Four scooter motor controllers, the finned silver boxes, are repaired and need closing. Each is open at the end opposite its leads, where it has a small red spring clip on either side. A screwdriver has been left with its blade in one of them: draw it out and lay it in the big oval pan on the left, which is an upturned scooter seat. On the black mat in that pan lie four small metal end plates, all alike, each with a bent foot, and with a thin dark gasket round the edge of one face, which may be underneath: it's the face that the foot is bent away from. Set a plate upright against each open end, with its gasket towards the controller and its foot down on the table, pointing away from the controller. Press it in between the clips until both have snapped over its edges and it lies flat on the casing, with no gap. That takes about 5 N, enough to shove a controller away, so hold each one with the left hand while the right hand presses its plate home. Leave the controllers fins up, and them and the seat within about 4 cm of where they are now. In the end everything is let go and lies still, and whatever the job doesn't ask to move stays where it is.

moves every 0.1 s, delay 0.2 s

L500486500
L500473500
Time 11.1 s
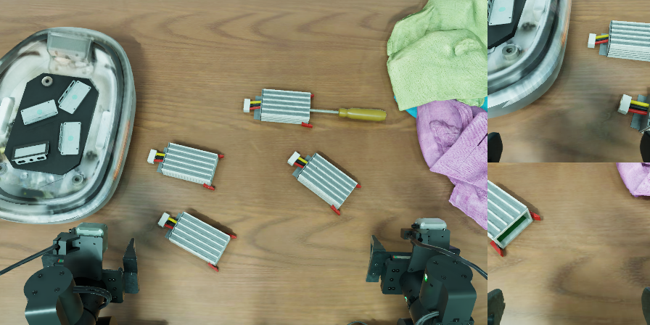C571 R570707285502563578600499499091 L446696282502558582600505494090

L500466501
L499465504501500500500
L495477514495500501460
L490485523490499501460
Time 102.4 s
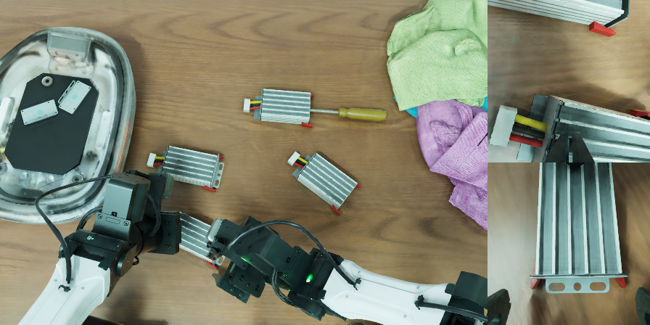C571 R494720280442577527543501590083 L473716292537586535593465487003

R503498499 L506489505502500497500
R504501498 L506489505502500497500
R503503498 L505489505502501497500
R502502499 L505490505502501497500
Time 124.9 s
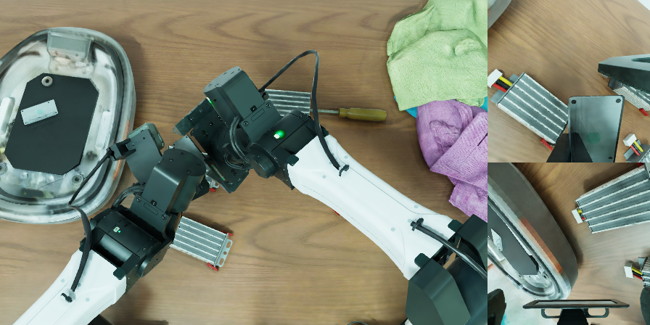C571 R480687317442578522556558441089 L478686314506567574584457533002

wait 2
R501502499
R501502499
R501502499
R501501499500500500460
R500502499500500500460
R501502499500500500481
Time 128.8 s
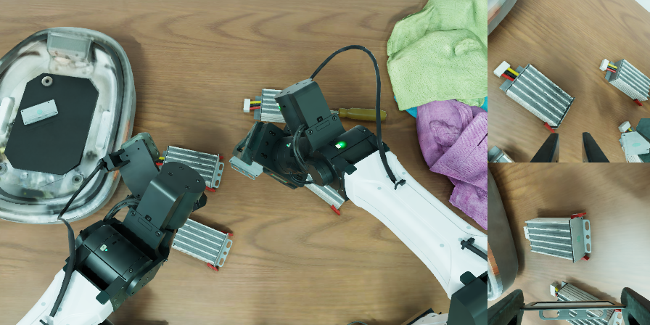C571 R506695315447581524578558477064 L478680307506568573584457533015

R527505491518475495490 L539517511493516504500
R524504492517477495490 L544519509492520504500
R519503494515480497490 L541517508493520503500
R519503494515480497490 L541517507493520502493
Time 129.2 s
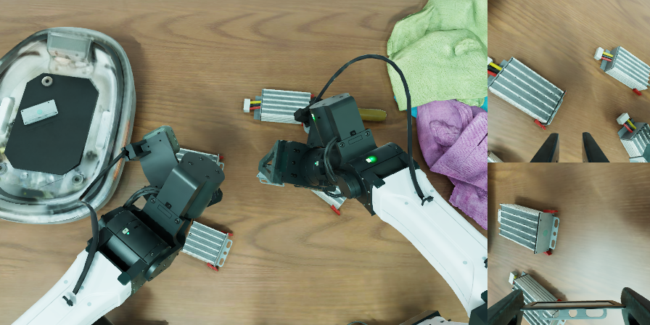C571 R516698313447581526584554501064 L483683310509571570587460529015

R520504494515481497490 L543517507493521502493
R519503494514482498490 L542517507493521502494
R518503493514482497490 L543518506493521502500
R519503493514481497490 L545518507493522501500
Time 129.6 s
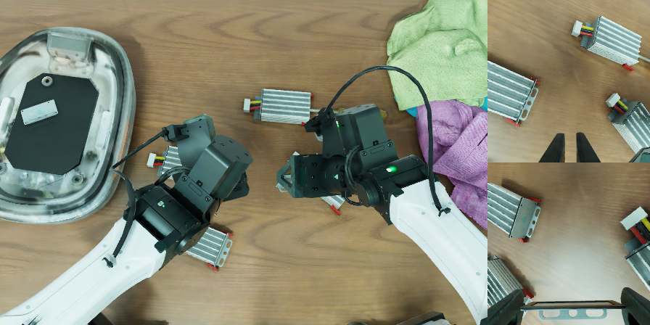C571 R524702311448581528585547524064 L497689313519577561593465515007

R518503494514482498490 L543517506493521501500
R518504494514482498490 L543518506493522500500
R518505493514481497490 L545519506493522500500
R517504493514482498490 L544519505494522499500
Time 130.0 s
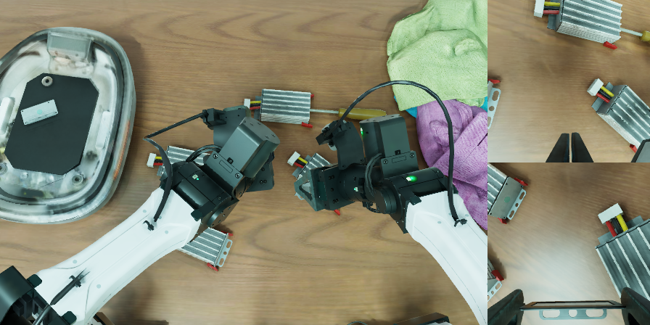C571 R532704309448580529583539541064 L509694316527581552595468501002

R516503493514482498490 L542523504494522499500
R516503493514482498490 L541526504494521499500
R516503494515482498490 L542529504494521499500
R510501495511485499490 L532523500495517498500
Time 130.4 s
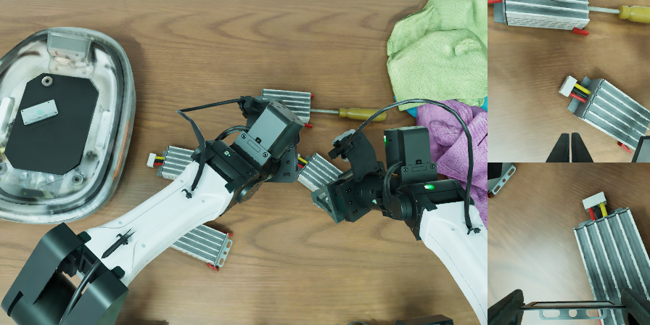C571 R539707307448580531578529556064 L521700320535584541594468486002

R513504494513484498490 L528523500496516498500
R516506493514483498490 L526523501496515497500
R515506493513485498490 L524522501497513498500
R510507495513485499490 L515518497496510499500
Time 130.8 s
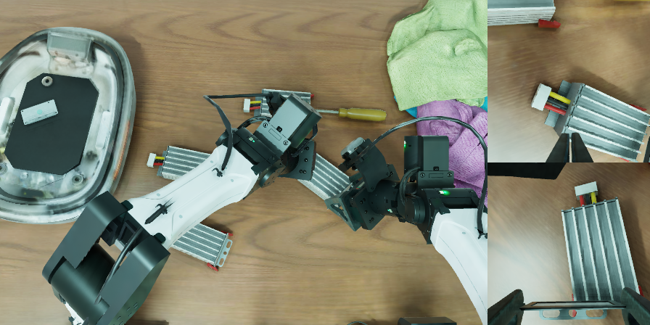C571 R546710305448579533571519568064 L530706322540586532591467475002

R507508497511487500490 L510510496498507498500
R505510496509489500490 L508505497499505498500
R503510495506490501490 L506505497498504498500
R502510495504492502490 L506506497498504499500
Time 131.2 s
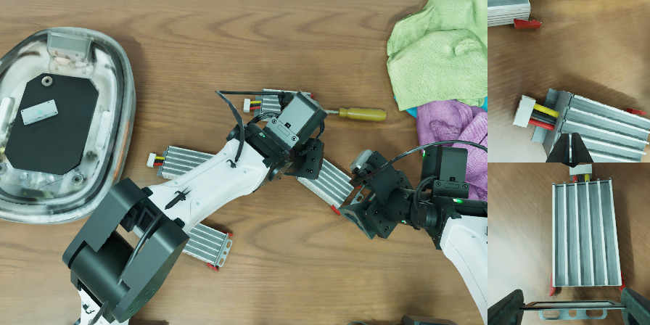C571 R551713304448577536564508577064 L533710322542586528589466470002

R502508496504493502490 L506506497498504499500
R501507496504494502490 L504506497498504499500
R500507496503495502490 L502505497
R500507496503495503490 L501502499
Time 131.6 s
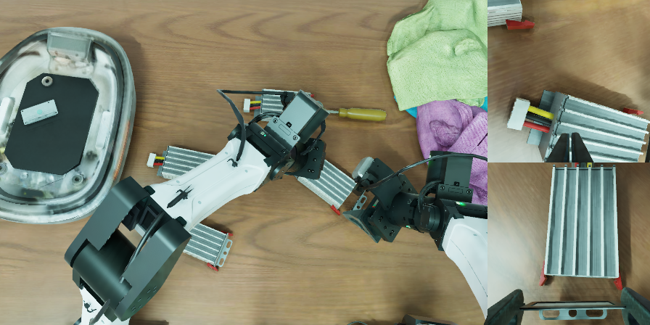C571 R553716304447577536559502581064 L534711322543586527588465468002

R500506496502496503490
R498503496501497504490
R497501497501497504490
R496500498500498504490
